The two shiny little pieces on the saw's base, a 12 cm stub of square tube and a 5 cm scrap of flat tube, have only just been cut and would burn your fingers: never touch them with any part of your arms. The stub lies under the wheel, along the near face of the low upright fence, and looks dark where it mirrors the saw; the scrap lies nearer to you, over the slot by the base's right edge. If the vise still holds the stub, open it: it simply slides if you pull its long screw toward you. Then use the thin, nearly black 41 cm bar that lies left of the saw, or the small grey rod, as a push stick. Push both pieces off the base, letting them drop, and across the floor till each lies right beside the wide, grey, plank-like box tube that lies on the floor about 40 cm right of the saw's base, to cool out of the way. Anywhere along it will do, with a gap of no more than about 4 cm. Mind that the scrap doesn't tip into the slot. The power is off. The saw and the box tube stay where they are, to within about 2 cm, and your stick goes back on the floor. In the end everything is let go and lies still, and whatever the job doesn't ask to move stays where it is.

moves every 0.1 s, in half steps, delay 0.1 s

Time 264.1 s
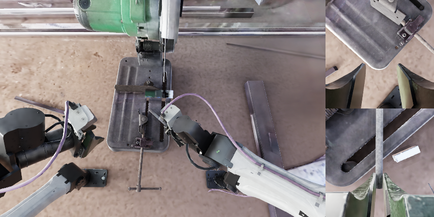C571 R512659287450570551571499571010 L454624278559566548563500423045

R473452531512504517491
R473452531512504517491
R475458526512502515491
R483472519508502512491
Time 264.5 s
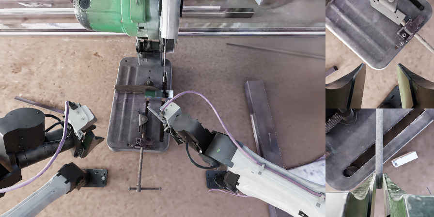C571 R510655289448567553571500570010 L454624278559566548563500423045

R493488509506500504491
R497496503
hold
hold
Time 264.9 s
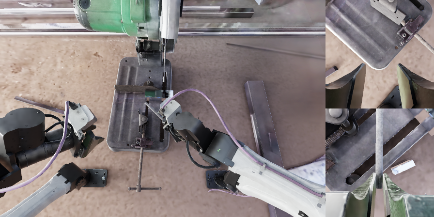C571 R509653291446563555572501569010 L454624278559566548563500423045

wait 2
R483516517494500494491
R467530537486500486491
R467532537486500486491
R467526537490498491491
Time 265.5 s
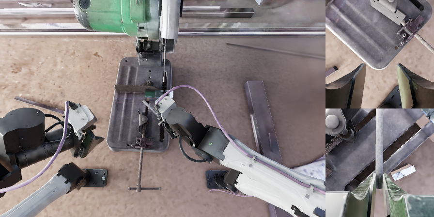C571 R505655295450567554573499568010 L454624278559566548563500423045

R467518531495496498491
R462516535496496499491
R462520535496496499491
R483520512496506499491
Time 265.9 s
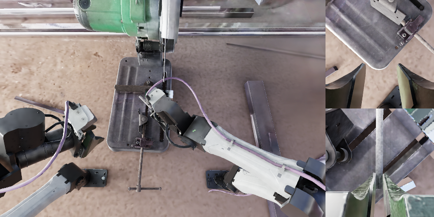C571 R500658302453570554574499567010 L454624278559566548563500423045

R503518490496518499491
R520514472496534501491
R530516464497546499491
R532518459497554499491
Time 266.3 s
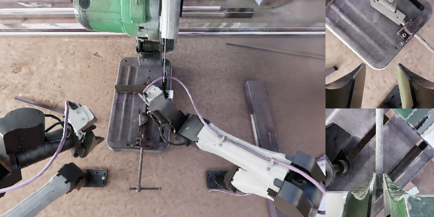C571 R498660303457570557580499560010 L454624278559566548563500423045

R537518461495560498491
R537520466494564494491
R535520473495566491491
R539520484496568489491
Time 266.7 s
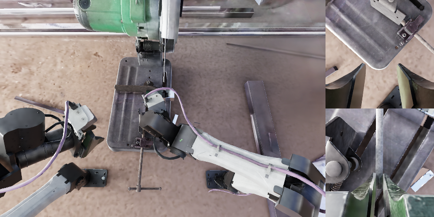C571 R496659297469569565592503540010 L454624278559566548563500423045

R547522490495570487491
R571522498497568484491
R590522502496564482491
R615522512497558480491
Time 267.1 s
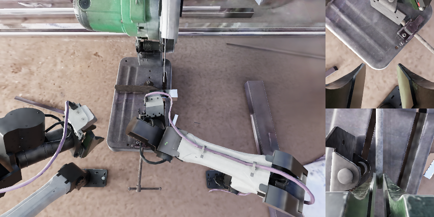C571 R494659296485570570599508514010 L454624278559566548563500423045

R626520521498550477491
R633518529496546476491
R637514527496542476491
R652510516498540475491
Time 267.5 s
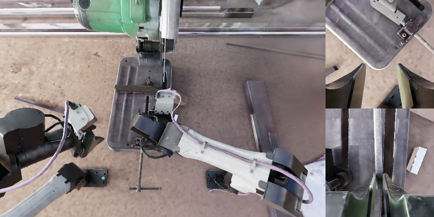C571 R501660298497572570599509496010 L454624278559566548563500423045

R643508515503536473490
R654508509506534470490
R644508504506530470490
R620510478502516476491
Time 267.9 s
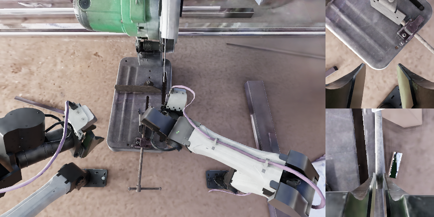C571 R513660302507572569598507483010 L454624278559566548563500423045

R597508469497508480491
R587512469495506480491
R579514472494506479491
R575518471493504479491
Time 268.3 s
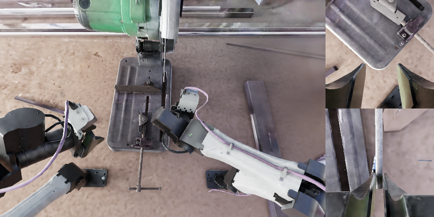C571 R521658301510570571597508479010 L454624278559566548563500423045

R573520472492502477491
R573520472492502477491
R572522470492502477491
R570522471492502477491
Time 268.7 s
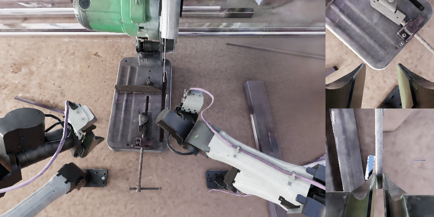C571 R524658300510569571597509478010 L454624278559566548563500423045

R565522473492502477491
R557522475492502477491
R553522477490500478491
R553522477490500478491
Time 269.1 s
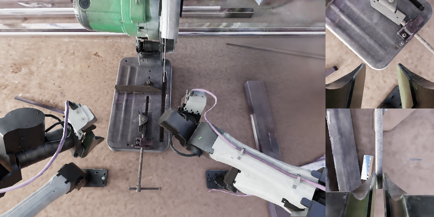C571 R526658300510569572597509478010 L454624278559566548563500423045

R553522477490500478491
R551522476490500478491
R545520478491502480491
R533514484495502485491
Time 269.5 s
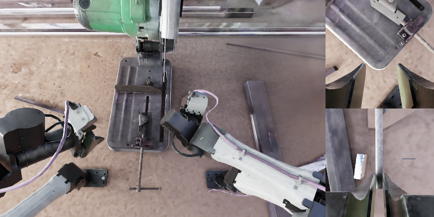C571 R529659298513570570597504478010 L454624278559566548563500423045

R522506490497502491491
R513502495
R506500498
hold
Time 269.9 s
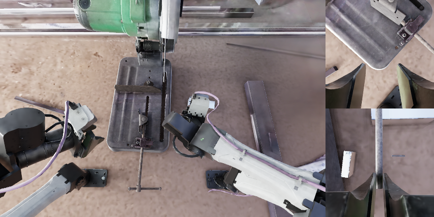C571 R533660297517571568597498477010 L454624278559566548563500423045

hold
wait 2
R485496512501482504491
R472490523501466508491
R468490529497452510491
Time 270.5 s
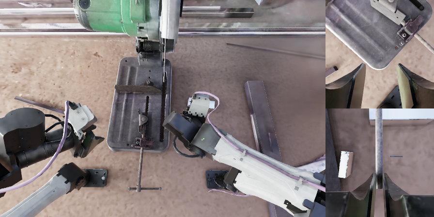C571 R534660297517571569598496480010 L454624278559566548563500423045

R457492528493442511491
R454502525488438508491
R453508523486436507491
R455524516484450508491
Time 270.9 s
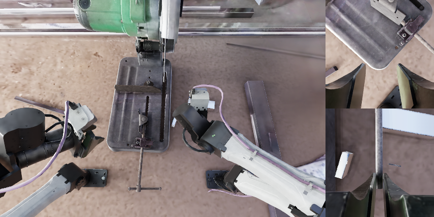C571 R535660301504574568600495499010 L454624278559566548563500423045

R457538511484464508491
R458552507484474508491
R462558507482482509491
R474550509485486512491
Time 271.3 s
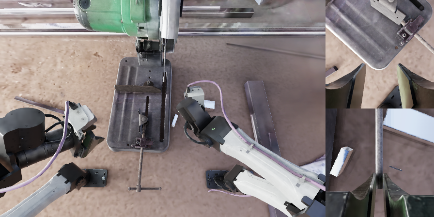C571 R534666302498579561599493513010 L454624278559566548563500423045

R481540513488490513491
R503526508495490515491
R522518503498490513491
R545514488502490512491
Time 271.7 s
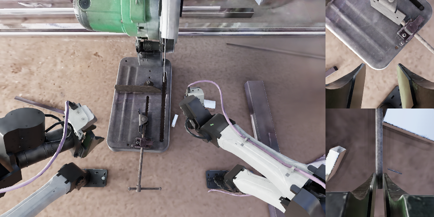C571 R537672302497583556599495514010 L454624278559566548563500423045

R553502481507490513491
R525498487507490513491
R526498495508480512491
R532500499507472513491
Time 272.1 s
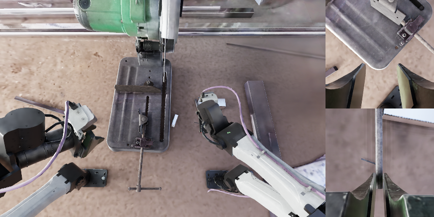C571 R549674298497582557599495513010 L454624278559566548563500423045

R542502498508468512491
R544498505510460511491
R541498515510448511491
R528496520510450511491
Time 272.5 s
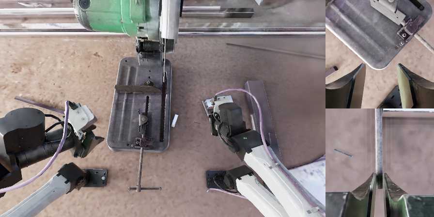C571 R561675297492581558598497519010 L454624278559566548563500423045

R527496529514454510491
R526498537519458512491
R519496540519466512491
R525496546519474510491
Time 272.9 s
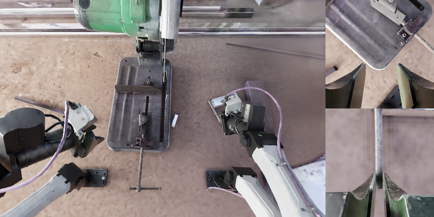C571 R572677298484581557596498529010 L454624278559566548563500423045

R531492552520478510491
R535490557519488510491
R537482563517496507491
R525470563518500504491
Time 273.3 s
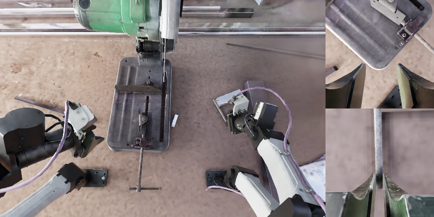C571 R579680300480580557595501531010 L454624278559566548563500423045

R520466561518502504491
R487434547521500505491
R460404538521500505491
R421384517521494505491
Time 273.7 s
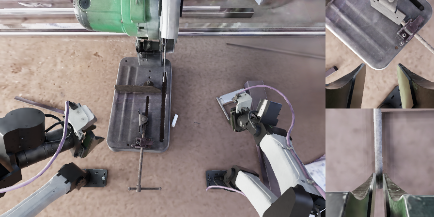C571 R582679302483580557596500528010 L454624278559566548563500423045

R389382497516488509491
R386418477504484511491
R397452467496486512491
R409470465493488509491
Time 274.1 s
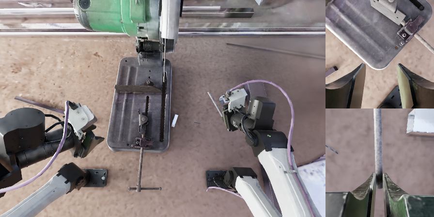C571 R567665300479576562593496537010 L454624278559566548563500423045

R429472479495492510491
R429464479499492509491
R426460478499490509491
R413456470501486508491
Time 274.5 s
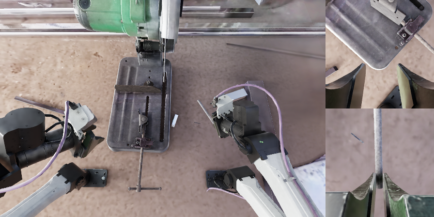C571 R558665293476580554590497544010 L454624278559566548563500423045

R427458479501490510491
R434462475499494509491
R437464472499494509491
R433464467497492510491
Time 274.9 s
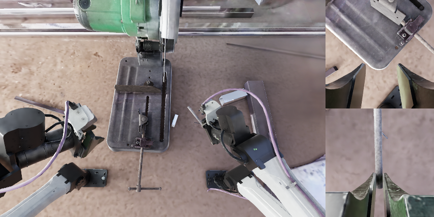C571 R549663286474582550586496552010 L454624278559566548563500423045

R439466471497494510491
R448468480498498511491
R452472490500500511491
R452474496497500510491
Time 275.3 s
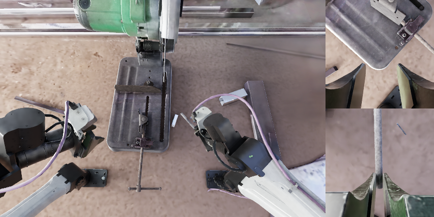C571 R543661280473584547583496556010 L454624278559566548563500423045

R451476500497500510491
R451474505498500511491
R453476504498498511491
R452478502498498511491
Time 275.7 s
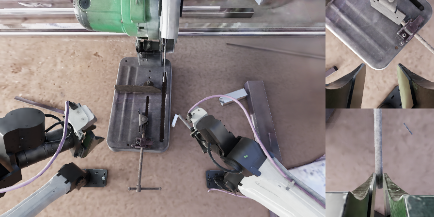C571 R540661279474586545582495556010 L454624278559566548563500423045

R450474503500498513491
R455474504500498513491
R460476506500498513491
R465476508500498513491
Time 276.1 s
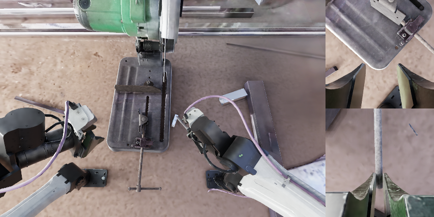C571 R537661278475586544582495557010 L454624278559566548563500423045

R467476508500498513491
R467476508500498513491
R466476506500498513491
R470480504500498513491
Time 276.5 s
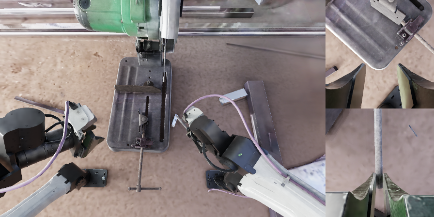C571 R537660279474586544582496557010 L454624278559566548563500423045

R477488500499498509491
R483494500498498507491
R485496499500496506491
R489498500500498506491
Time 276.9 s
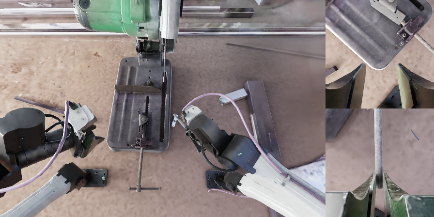C571 R535659279473585544583497556010 L454624278559566548563500423045

R494498500
hold
hold
hold
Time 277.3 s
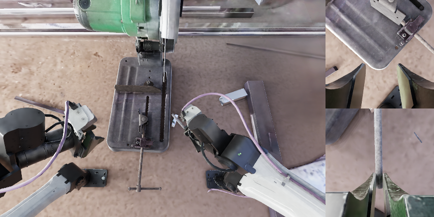C571 R533658279470585544582499557010 L454624278559566548563500423045

hold
hold
hold
R502502499
R502504499
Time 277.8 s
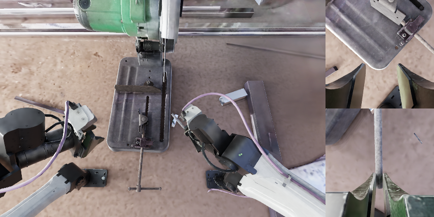C571 R533658279469584544582500557010 L454624278559566548563500423045

R502504499
R501512508488500491491
R500522517479500482491
R498528518474498480491
R498526513476496481491
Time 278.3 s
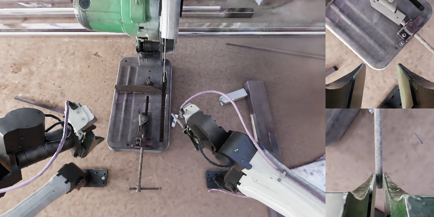C571 R532660281473587540583500556010 L454624278559566548563500423045

R504524499483494487491
R505516496488496491491
R513514493491496493491
R521514493494498494491
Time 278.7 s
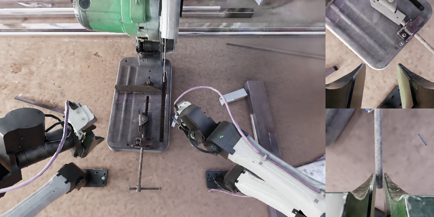C571 R531664282477592533583500556010 L454624278559566548563500423045

R534514488495498493491
R546516481495496493491
R553514477495496493491
R553512475494496494491
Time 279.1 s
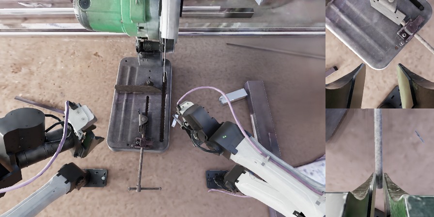C571 R534664282477591534583500556010 L454624278559566548563500423045

R548512474493494492491
R542516470490494491491
R536516470490494491491
R534508471496494495491
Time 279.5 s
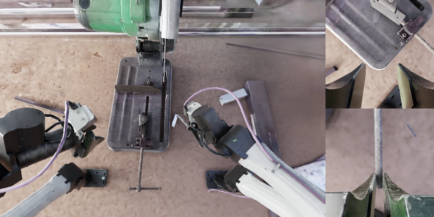C571 R539664281476590536583500556010 L454624278559566548563500423045

R536498470502496499491
R530498472
R525506476496496495491
R520518478490496491491
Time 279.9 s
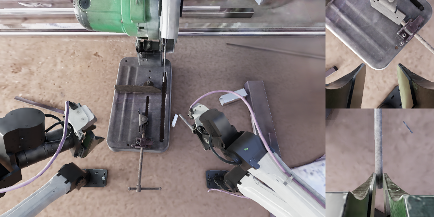C571 R541661280472587540583500556010 L454624278559566548563500423045

R519522481488496490491
R519520481488498491491
R519520481488498491491
R515518482490498491491
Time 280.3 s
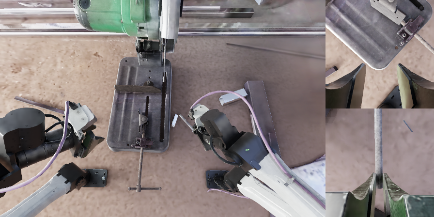C571 R542662279473588539582500557010 L454624278559566548563500423045

R510512488494498494491
R504506494
hold
hold
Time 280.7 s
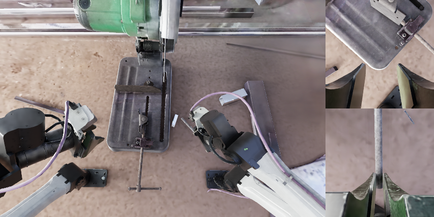C571 R544663278475590536582499557010 L454624278559566548563500423045

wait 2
R482494496500514500491
R463486492500530500491
R448478491500544500491
R444464503504558501491
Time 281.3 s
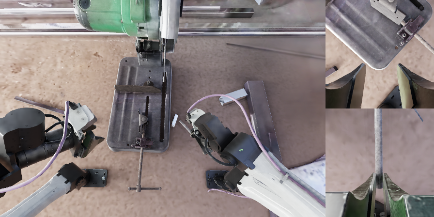C571 R540665274478592533583500555010 L454624278559566548563500423045

R441454519509568501491
R440454523509572501491
R448468527506560500491
R458478530504546499491
